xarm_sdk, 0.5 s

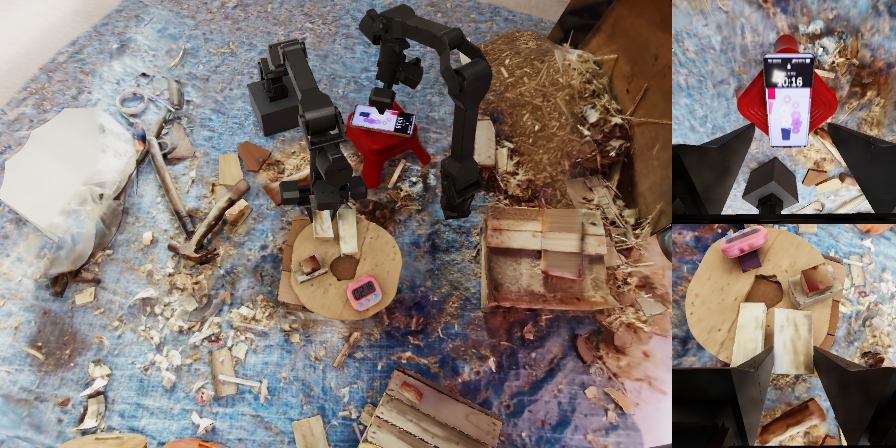R 293 130 220, 30 22 -93, 75 -65 9, 37. L -99 8 209, 0 0 -100, 90 44 0, 85. Camera 706 525 1141, -39 -33 -86, -65 76 0
right.set_servo_cartesian([293.4, 130.4, 219.8, 174.6, -21.0, 51.2])
right.set_gripper_position(367)
left.set_servo_cartesian([-98.6, 7.7, 209.3, 179.9, 0.0, 116.0])
left.set_gripper_position(844)

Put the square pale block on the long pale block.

right.set_servo_cartesian([248.8, 172.4, 222.9, 176.6, -25.2, 45.5])
right.set_gripper_position(0)
left.set_servo_cartesian([-98.5, 7.6, 209.3, 179.9, 0.0, 116.0])
left.set_gripper_position(850)
